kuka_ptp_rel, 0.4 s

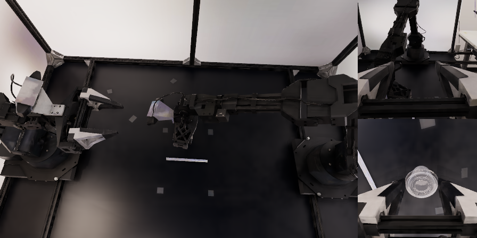R joints -11 34 -7 -1 64 1, 93 10 33, 0 -1 -100, 98 -19 0, 45. L joints -1 -55 68 -1 -15 -1, 3 172 326, 0 -100 4, -100 0 3, 60. Camera -202 17 782, 42 2 -91, 6 -100 0

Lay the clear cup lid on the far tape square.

R: PTP_REL {A1 0.55, A2 -6.99, A3 7.34, A4 -0.13, A5 -7.48, A6 0.27}
R: GRIP(41.5)
